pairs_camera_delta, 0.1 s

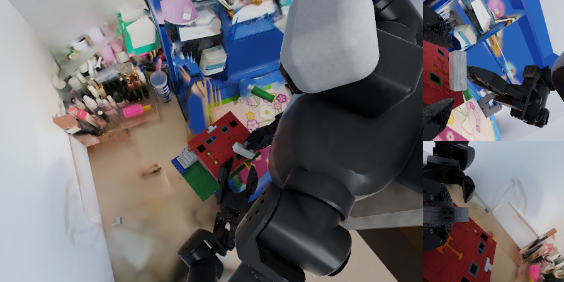R 124 11 893, -88 46 13, -15 -52 84, 20. L 104 66 891, 28 -91 31, 84 39 39, 80. Camera 1000, 0 -34 -94

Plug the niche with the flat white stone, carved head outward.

R: position x=+0 y=+0 z=+0 rotation rx=-0.1 ry=+0.1 rz=+0.0 grip=-20 | L: position x=-3 y=+3 z=-1 rotation rx=-0.1 ry=-0.1 rz=-0.3 grip=-1
